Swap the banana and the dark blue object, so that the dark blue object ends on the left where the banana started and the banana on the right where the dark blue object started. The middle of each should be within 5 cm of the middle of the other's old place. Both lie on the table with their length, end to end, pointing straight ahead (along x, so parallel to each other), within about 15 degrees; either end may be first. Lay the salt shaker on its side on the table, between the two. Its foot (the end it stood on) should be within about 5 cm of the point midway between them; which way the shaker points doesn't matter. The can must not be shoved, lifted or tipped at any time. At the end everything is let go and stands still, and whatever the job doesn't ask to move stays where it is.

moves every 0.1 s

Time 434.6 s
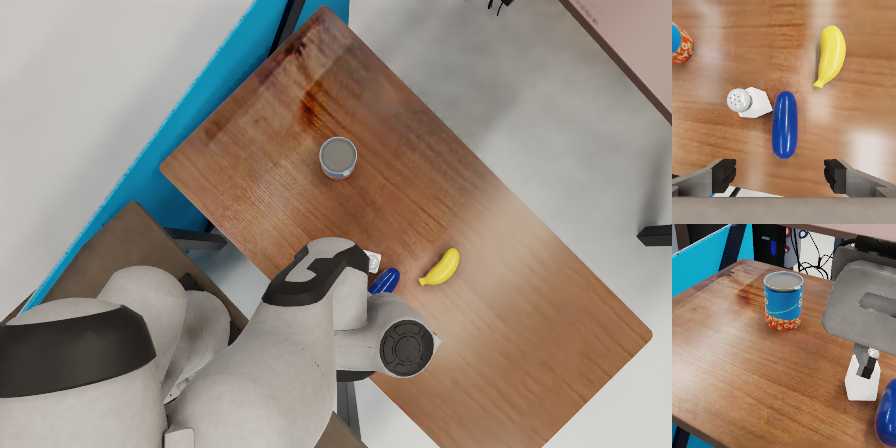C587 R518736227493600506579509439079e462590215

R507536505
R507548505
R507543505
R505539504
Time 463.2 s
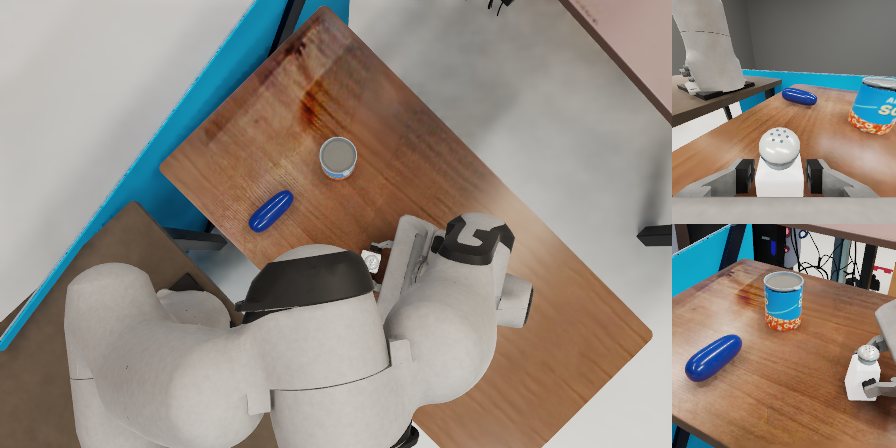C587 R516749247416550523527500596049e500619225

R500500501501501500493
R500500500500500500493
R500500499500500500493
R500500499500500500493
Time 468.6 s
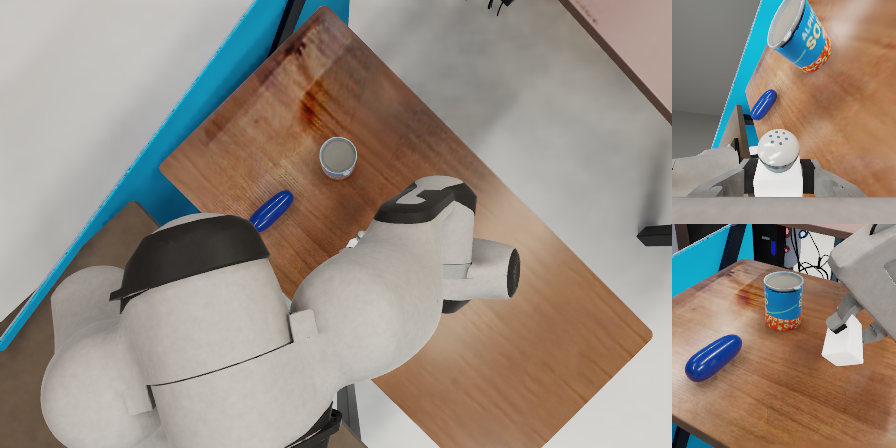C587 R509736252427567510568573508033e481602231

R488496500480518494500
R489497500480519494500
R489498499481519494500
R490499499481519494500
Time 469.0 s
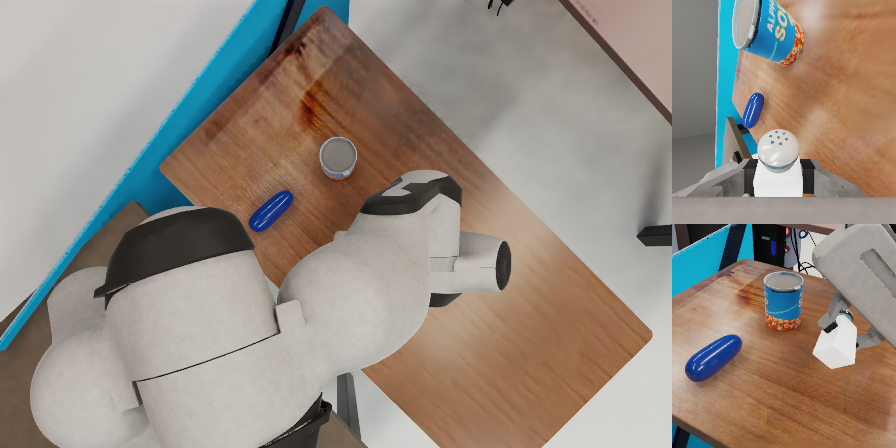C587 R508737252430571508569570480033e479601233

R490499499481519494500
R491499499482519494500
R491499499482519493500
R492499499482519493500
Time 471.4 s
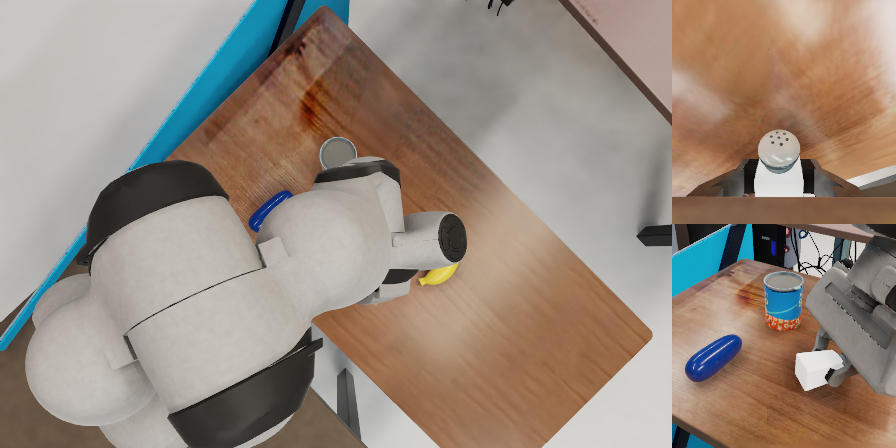C587 R505751252449586494509499400033e477602242

R497512502501503498500
R498512503501503498500
R499510503502503498500
R500507504502503498500
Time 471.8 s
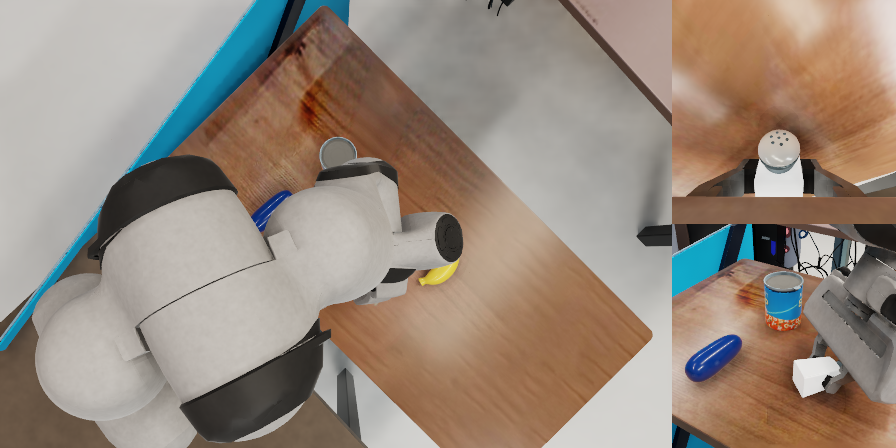C587 R504753252448585494509498400033e478604243

R501505503502503497500
R501503503502502497500
R500503503502502497500
R500502503502502498500
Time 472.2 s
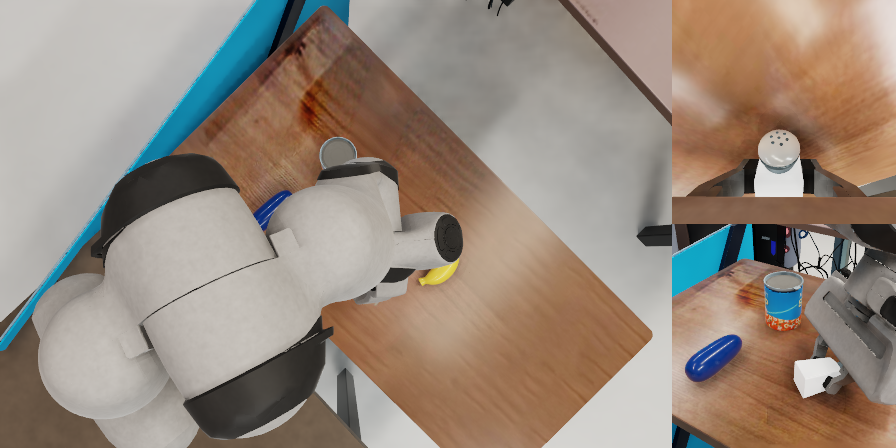C587 R505754252449586495508498400033e478604244

R499502502502502498500
R498502501502501499534
R498501499501500499534
R498500497500499500523
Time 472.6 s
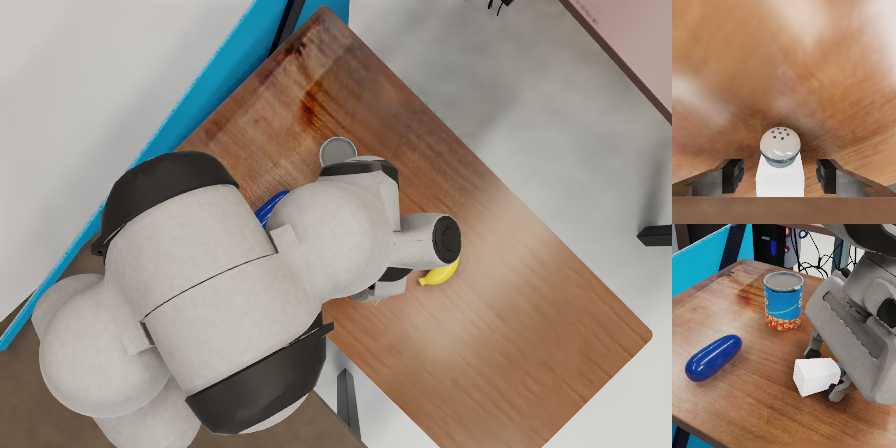C587 R505754253450587497506500400066e478604244

R498499497
R499499497
R500499498
R500499499
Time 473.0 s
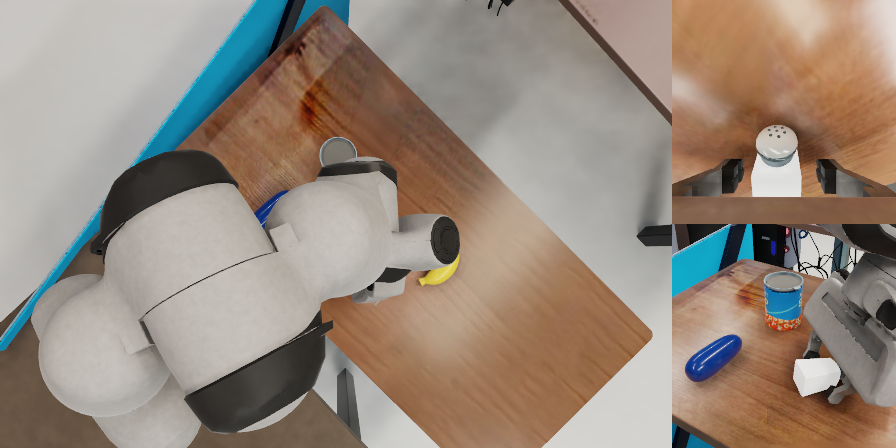C587 R505754253450587496507500400065e478604244

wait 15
R500488500
R500477500
R506465497501495496500
R512456495501490492500
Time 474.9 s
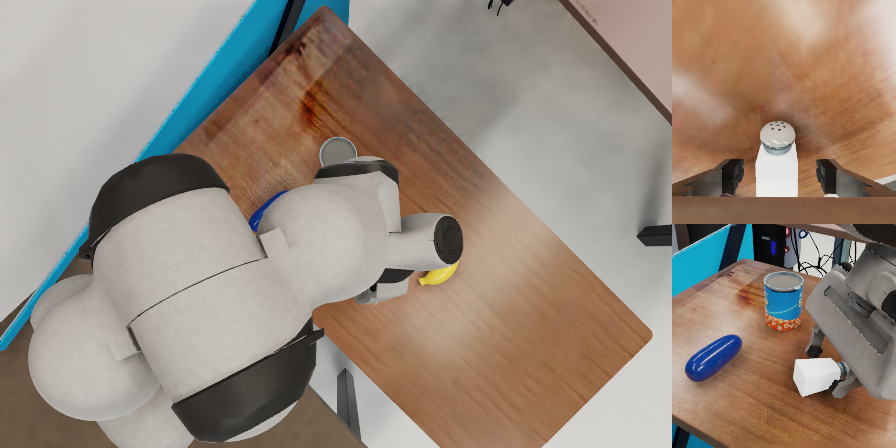C587 R506751252452587496510500400065e476602242

R522458491501485488514
R530463488502483486514
R537474486503481484508
R542484484504480484500
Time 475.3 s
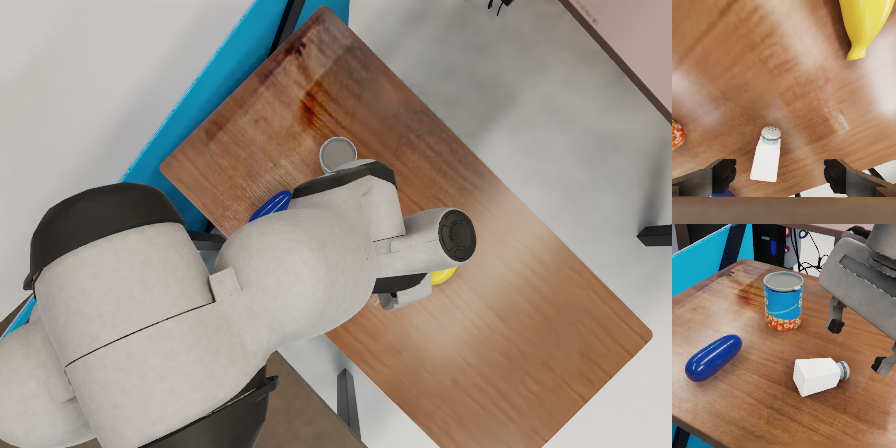C587 R516741250466593491527501404078e469596236

R544492482505478484500
R545496481505478485500
R533498485504484490500
R534499485504484490500
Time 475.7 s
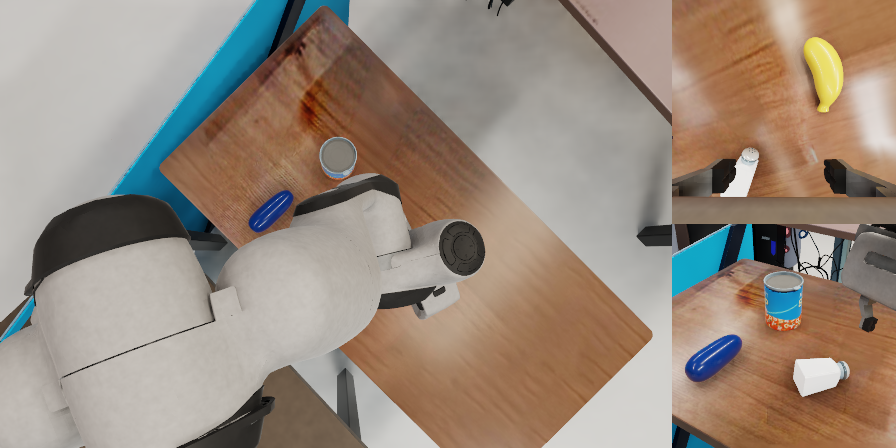C587 R528739246481598492545501411078e469595234

R537500485505483490500
R532501488504486491500
R532503489503487492500
R530505492503488493500
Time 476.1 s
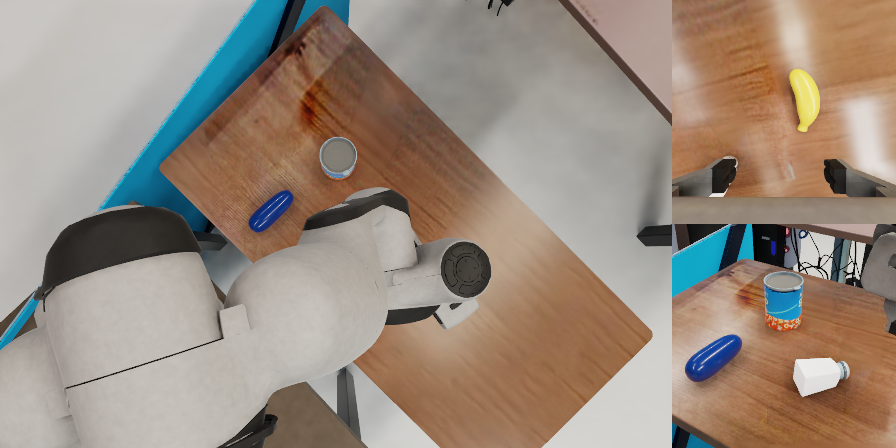C587 R536737241492600495557501418078e470596232

R530506494504488494500
R528507495503490495500
R523508497503494497500
R520509499502496498500
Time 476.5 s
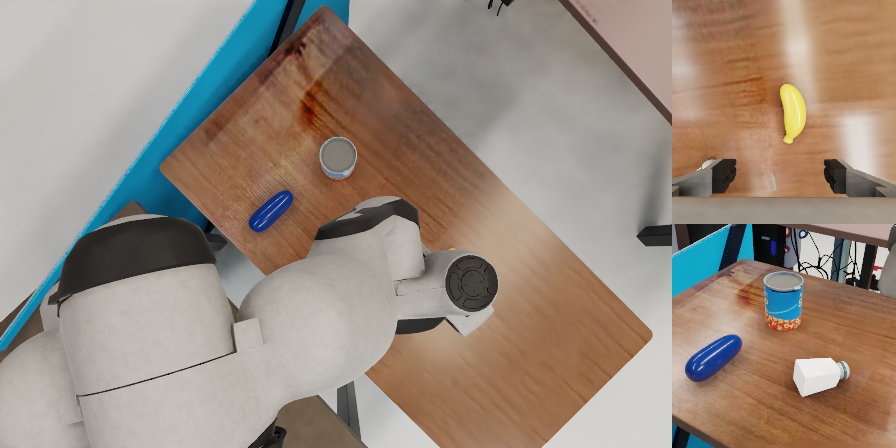C587 R541737239497600497565499424078e472596230

R518509501502497498500
R518508501502497498500
R518508501502498498500
R518508500503498499500
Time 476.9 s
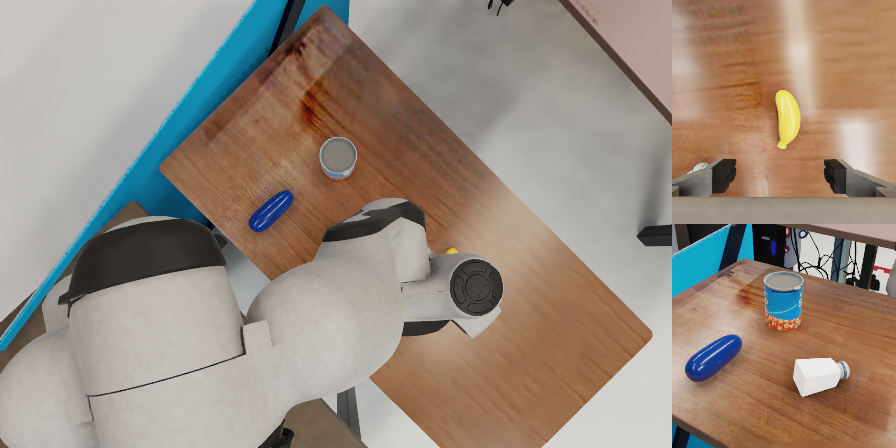C587 R544737239499600498568499426078e473597230

R518508499503498499500
R515508500
R513508501
R510508502
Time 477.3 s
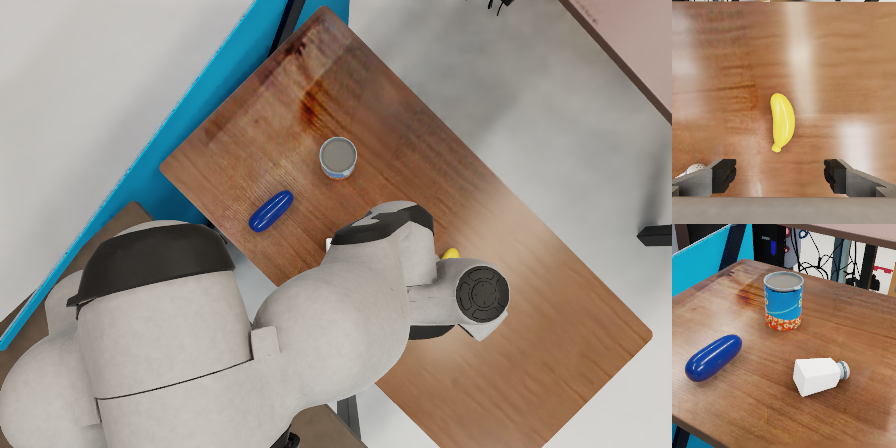C587 R546737238500600499569499428078e475597229

R508508503
R508508503
R508508503
R507508502
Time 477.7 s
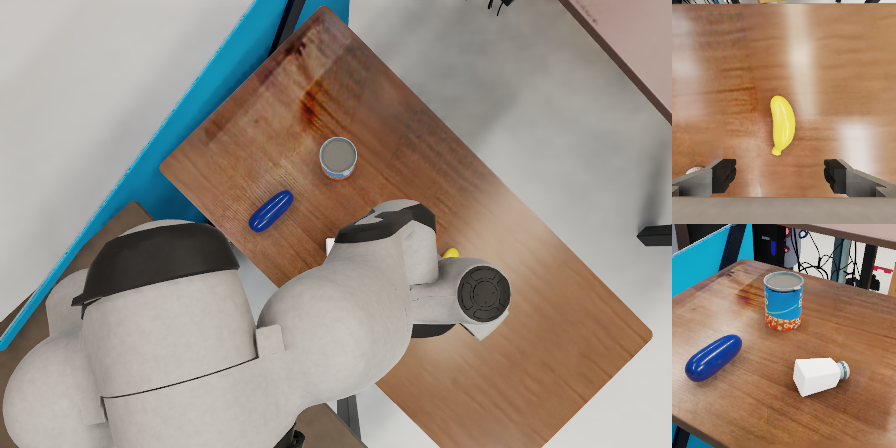C587 R547738238500600500569500428078e476598230

R506506501
R503504500
hold
hold
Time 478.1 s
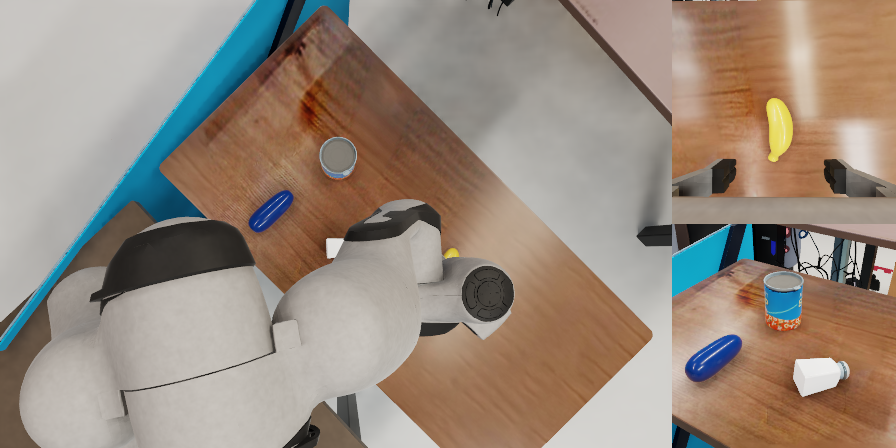C587 R549740238500600500569500427078e478600230

R499497501
R499497500
R499497500
R499497500
R498497500
R498497500
R498497500
R498497500
R503506505
R507515509
R511529512
R514540513
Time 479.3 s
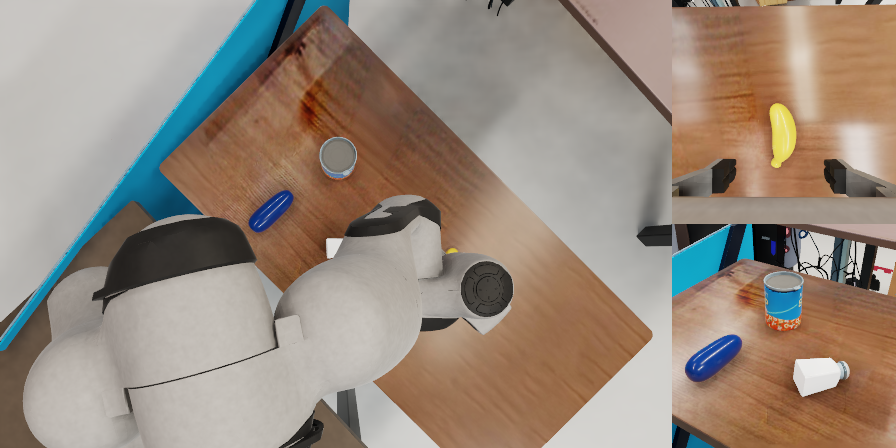C587 R549741241501600501569500427078e479601231

R514542510
R512543505
R510541502
R508530500
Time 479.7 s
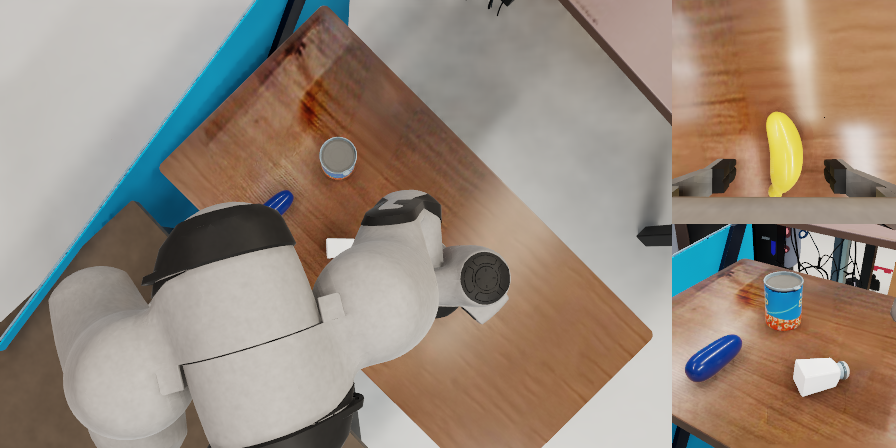C587 R551750243500600500569500427078e486607234

R507521500499500500495
R506513500500500500495
R505509501500500500493
R504508501500500500493
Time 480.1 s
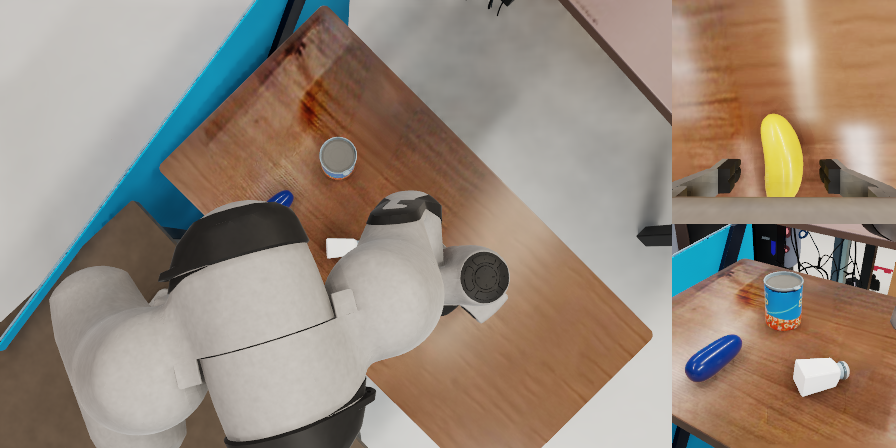C587 R552752243500600500569500427064e489609234

R503508500500500500495
R503508500500500500493
R502507500500500500493
R502505500500500500493
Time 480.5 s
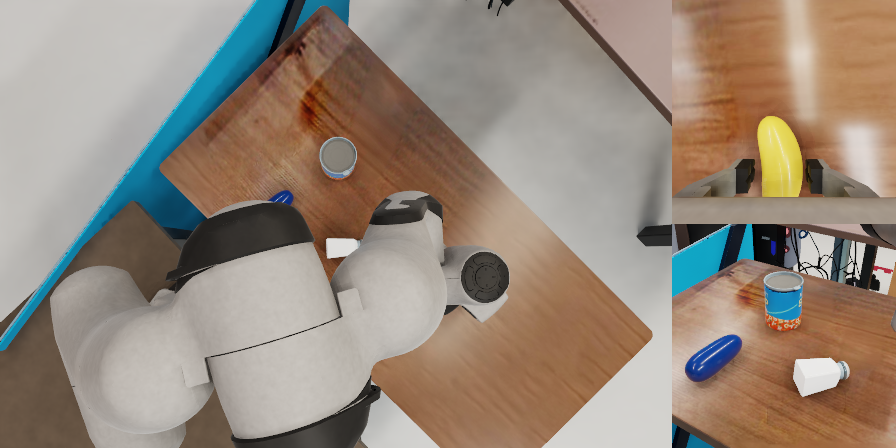C587 R552754243500600500569500427049e490610234

R501503500500500500493
R500500500500500500493
R500498500500500500493
R499498500500500500493
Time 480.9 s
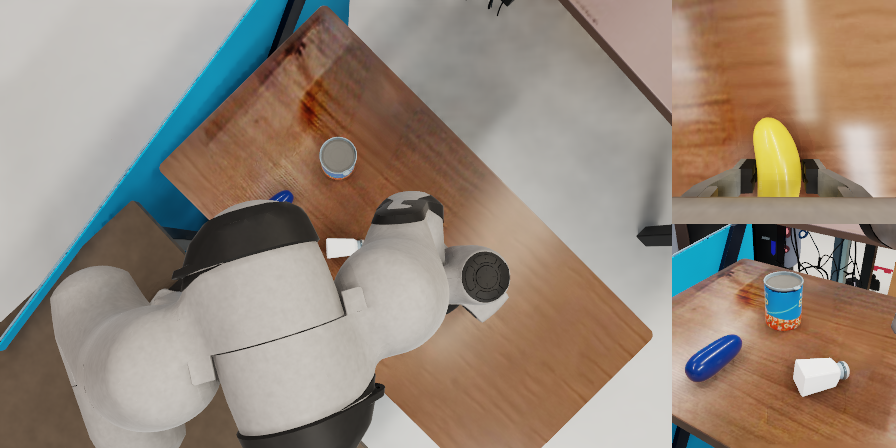C587 R553755243500600500569500427036e490611235

R499498500500500500493
R499498500500500500493
R499498500500500500495
R499498500500500500495
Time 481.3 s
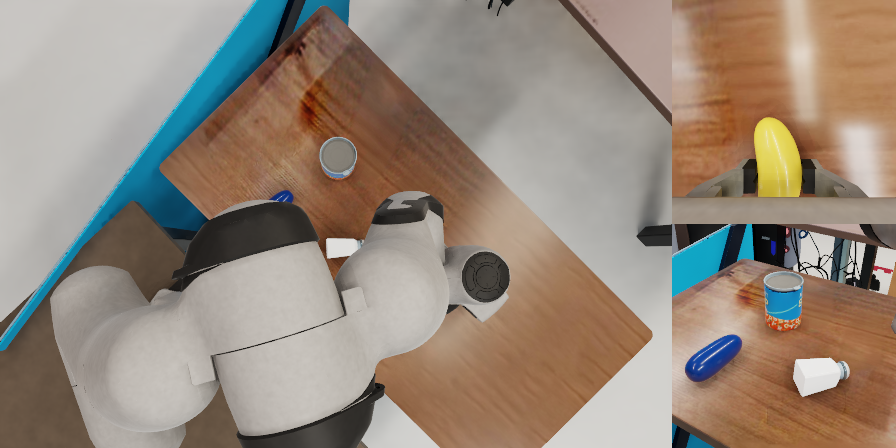C587 R553755243500600500569500427034e490610234

R499490500500500500506
R499482500
R499475500
R498470500
R496474499
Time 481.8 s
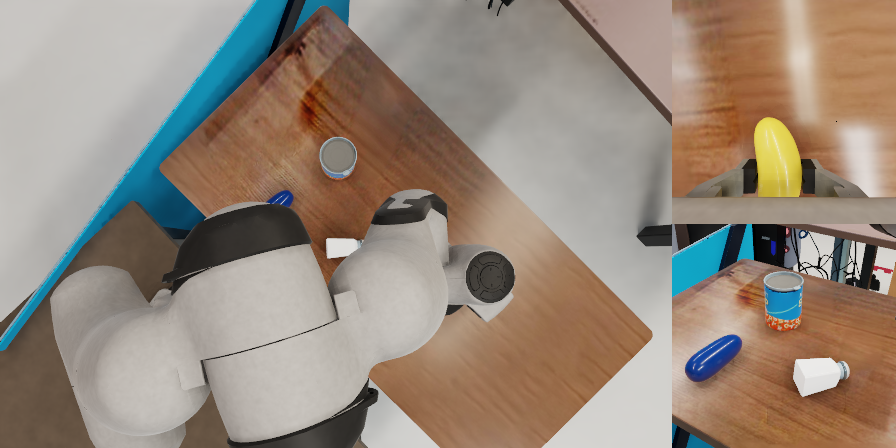C587 R555751244501600501569500427034e489609234

R494480497
R491487496
R490492495
R491494496
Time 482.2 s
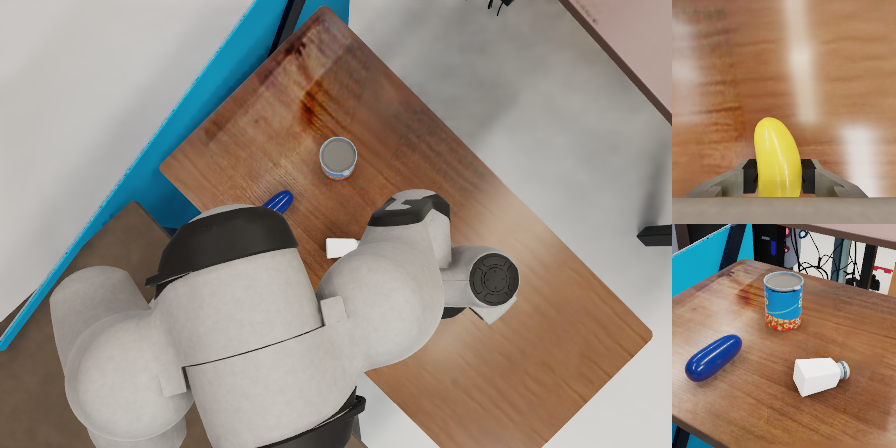C587 R554748243501600501568501427034e486606233

R494496498
R498497500
hold
hold
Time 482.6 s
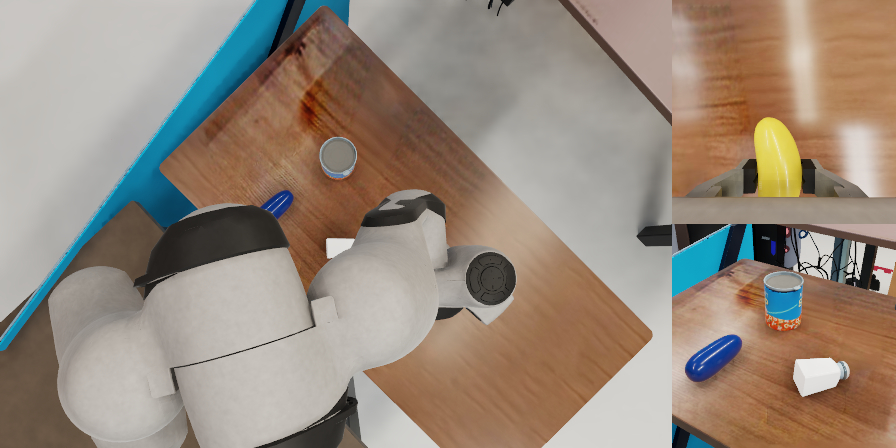C587 R552747243500600500569500428034e485605233

hold
hold
hold
hold
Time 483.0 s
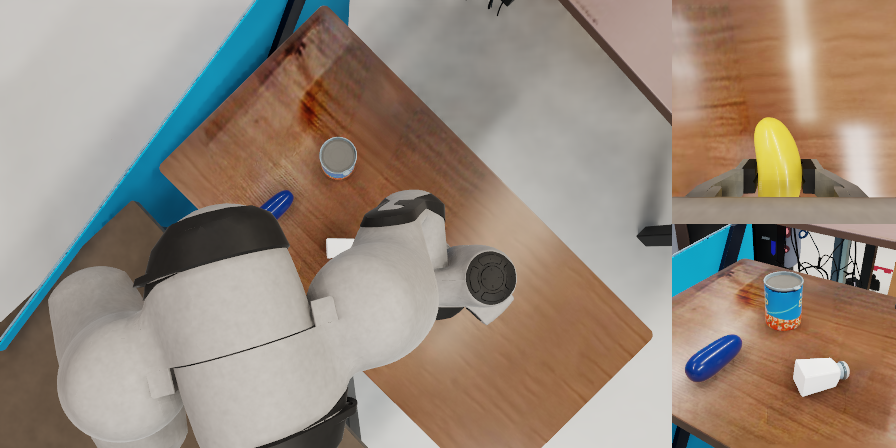C587 R552747243500600500569500427034e485605233

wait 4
R491500497
R481499493
R467498489
R456495485
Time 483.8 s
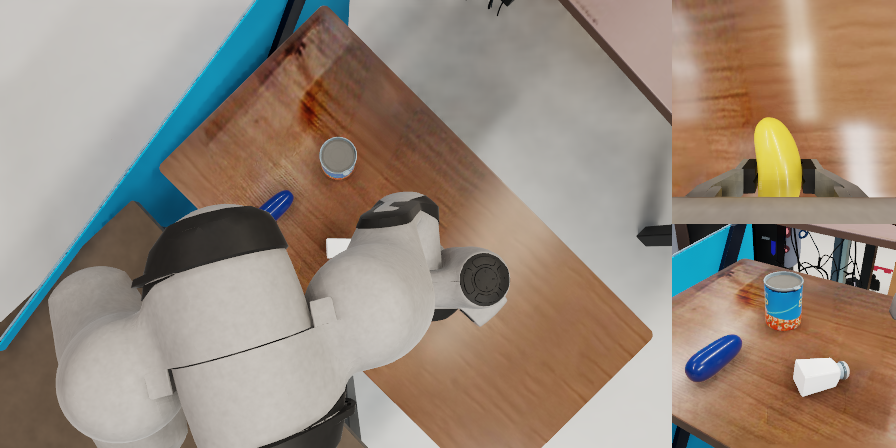C587 R550748242499600500569500427034e484605233

R450491483
R447490483
R447490483
R451491484
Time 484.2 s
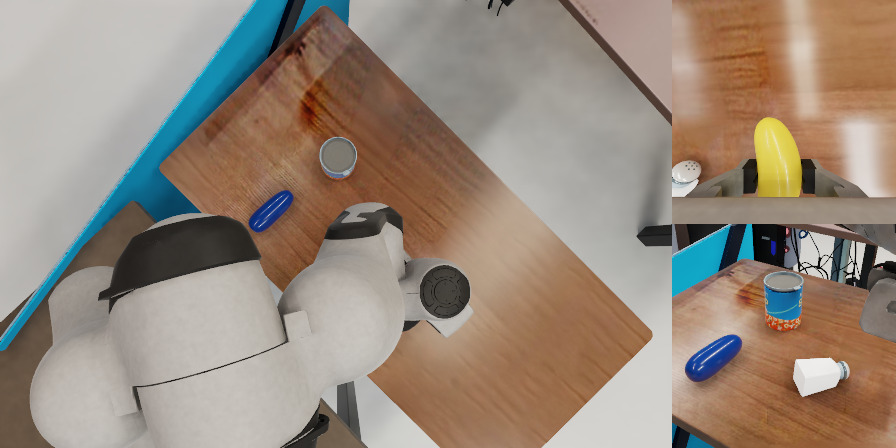C587 R534747237499600499568500427034e479600231

R462492488
R470499491
R478504493501498498500
R482509494501497498500
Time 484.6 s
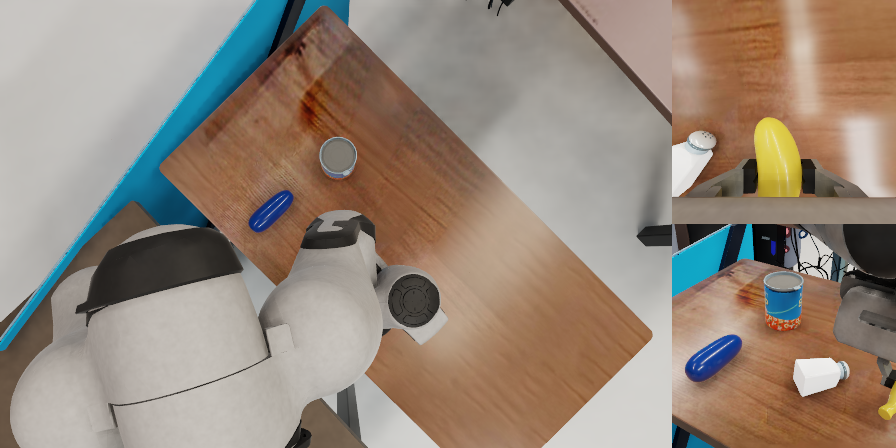C587 R526748234499600499568500426034e477598229

R485510494501497499500
R490510494
R494511495
R497513496
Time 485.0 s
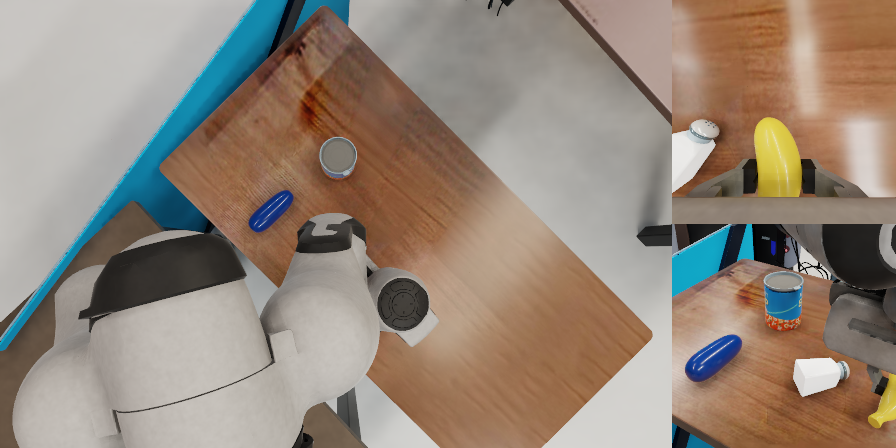C587 R523749234499600500568501427034e477599228

R499515497
R499517498
R500518498
R501516498
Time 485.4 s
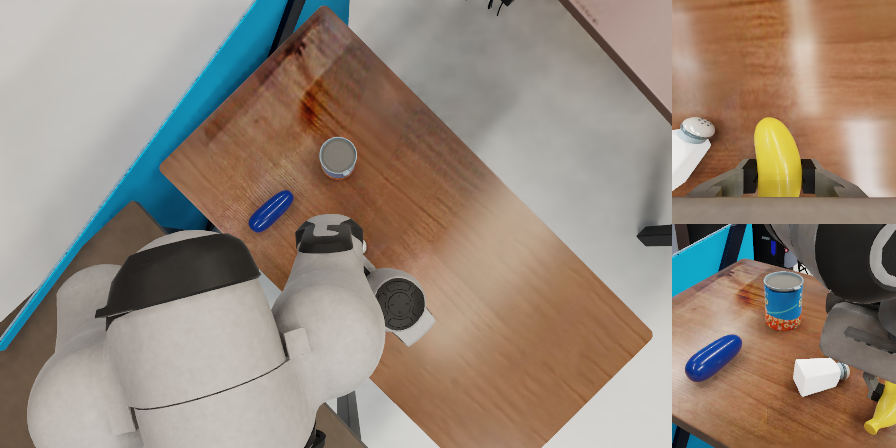C587 R522752233499600499568501427034e480600228

R502513498
R503510498
R504508499
R504507499
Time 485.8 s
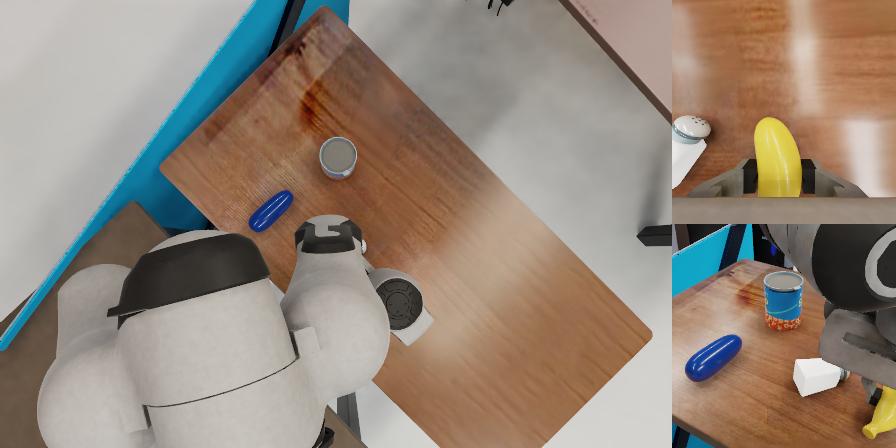C587 R522753233499600500569500427034e482601228

R503506499
R502505499
R501503500500500499533
R501501500500501499533
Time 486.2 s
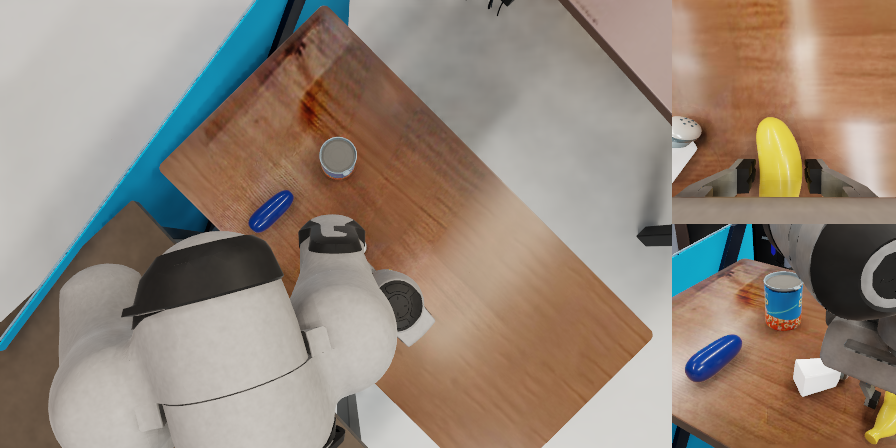C587 R522755233500600500569500428054e483603228

R500499501500501500523
hold
R499498500
R499498500
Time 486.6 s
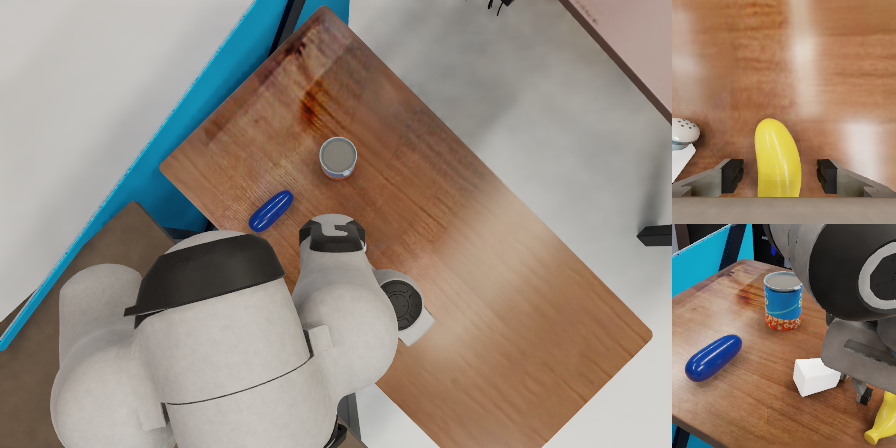C587 R523755233500600500569500428065e484603228

R499498500
R499498500
R499498500
R499498500
R499498500
R499498500
R500498500
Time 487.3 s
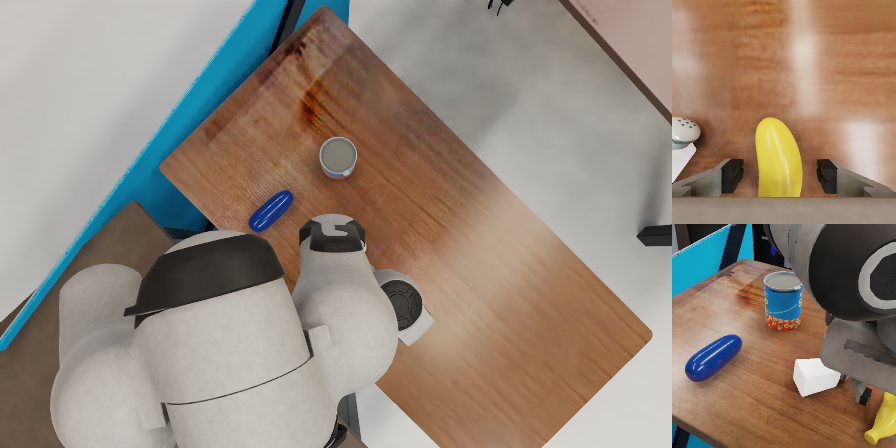C587 R522755233500600500569500428065e484603228

R500498500
R500498500
R500498500
R500498500
R500498500
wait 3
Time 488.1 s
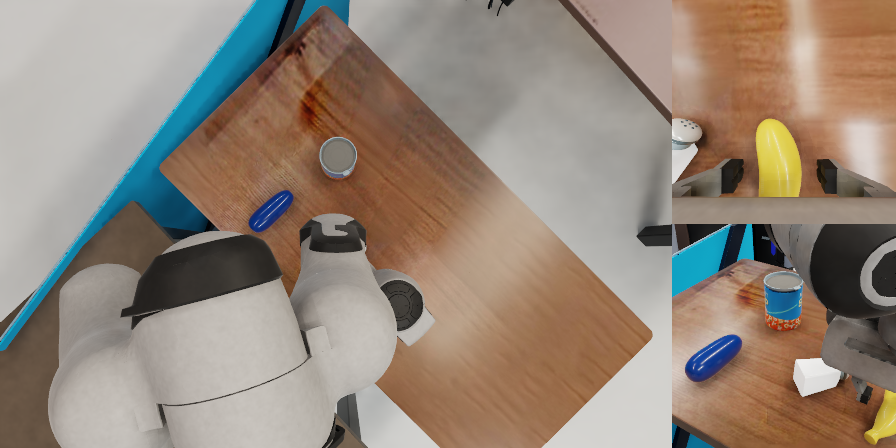C587 R523754233500600500569500428065e483603228

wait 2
R499489500
R499477500
R498455499
R496436499
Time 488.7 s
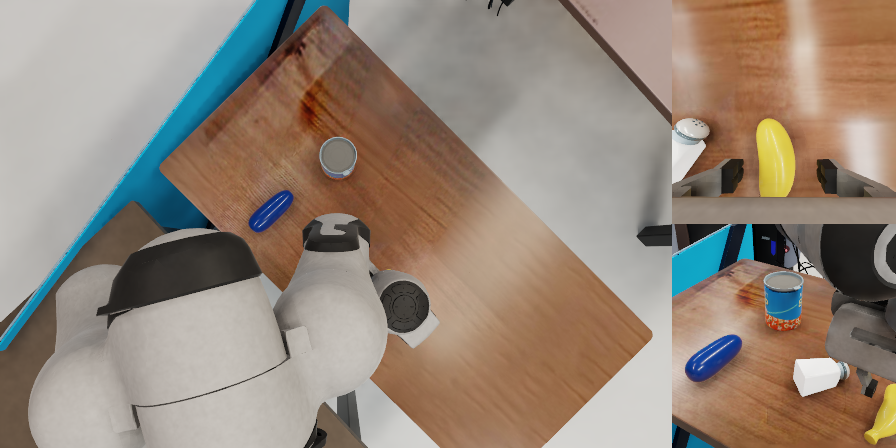C587 R524749232498600499569501427065e477599227

R490424496
R484419493
R480431491
R480445489
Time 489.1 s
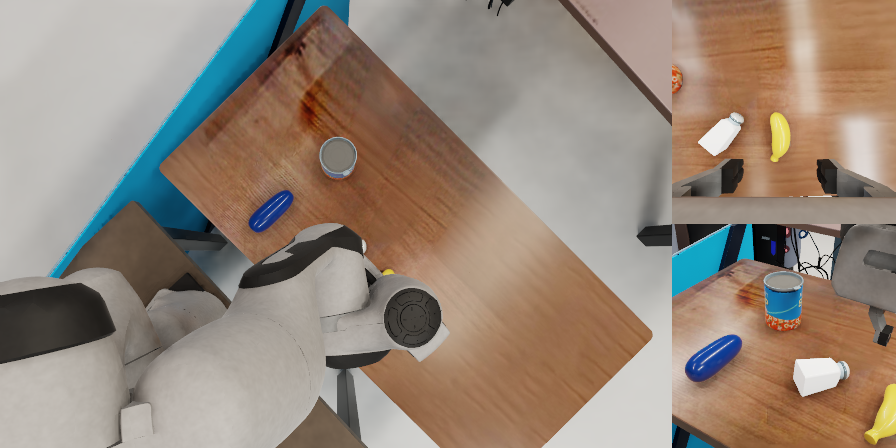C587 R522728232498600500568502427065e454588218

R485468491
R490485492
R495497492498499498500
R498503491497499499500
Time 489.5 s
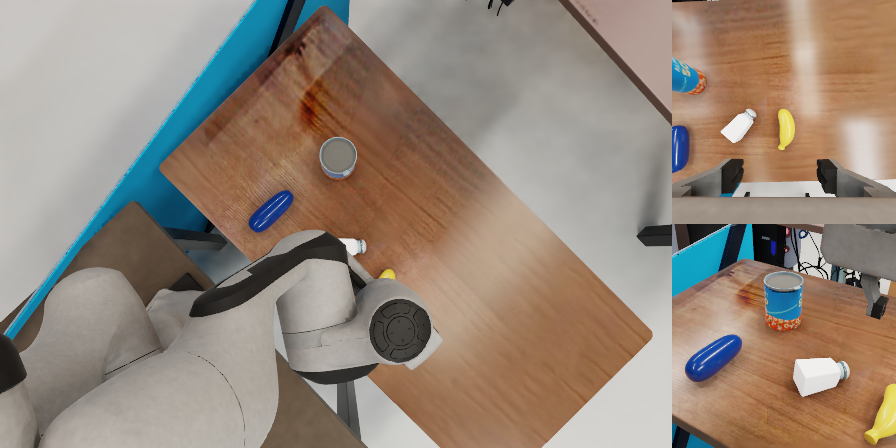C587 R519721232499600503569503427065e442586212

R500504491497499499500
R502503491497499498500
R502503493497499498500
R502503495
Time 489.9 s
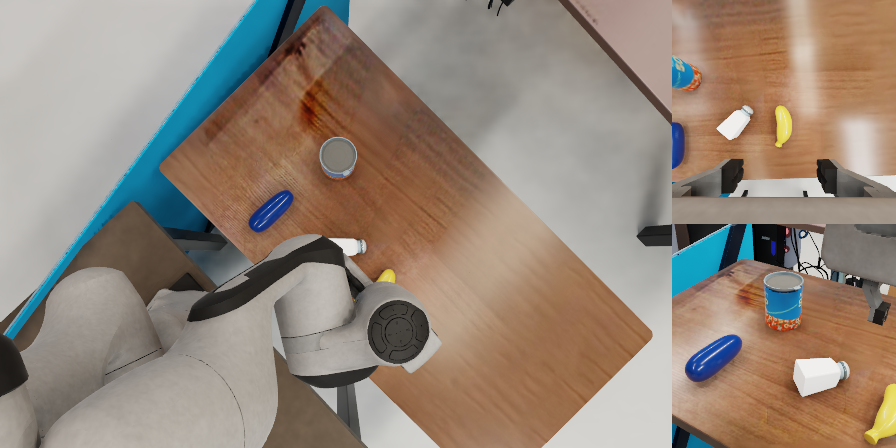C587 R518721230499600501569501427065e442586212

R501503498
R501502500
R501502501
R501502501
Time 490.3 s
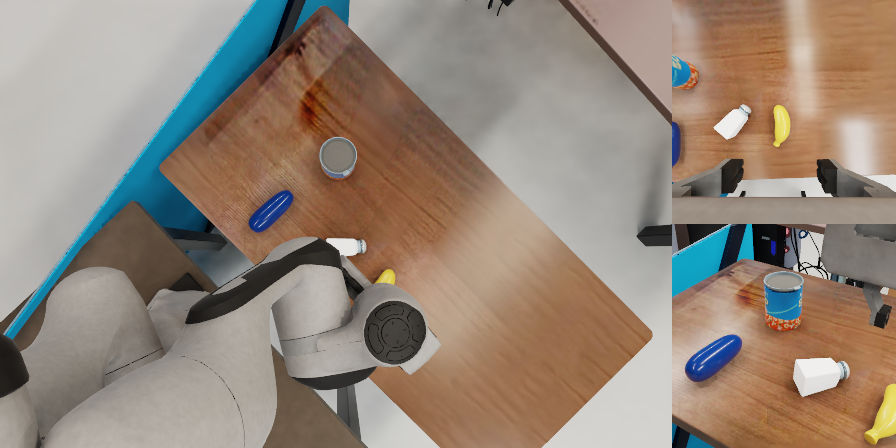C587 R518721229501600500569500428065e442586212

R501502501
R501502501
R501502501
hold
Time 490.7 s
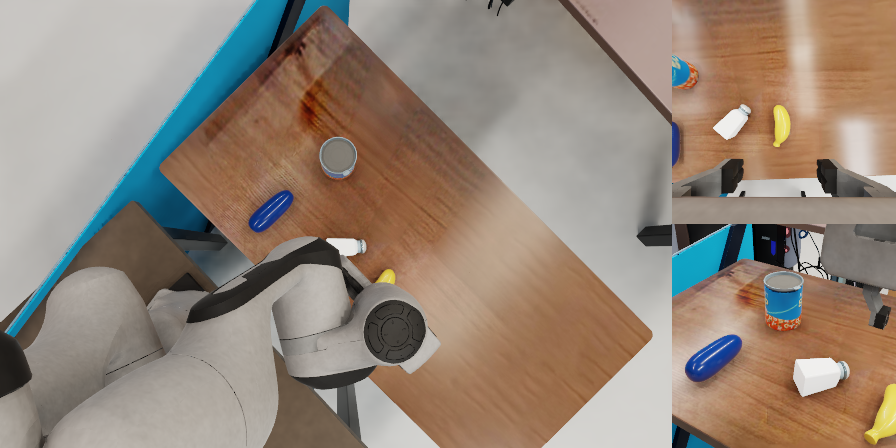C587 R518722229501600500569500428065e442586212

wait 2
R502499500
R502498500
R502498500
R502499500
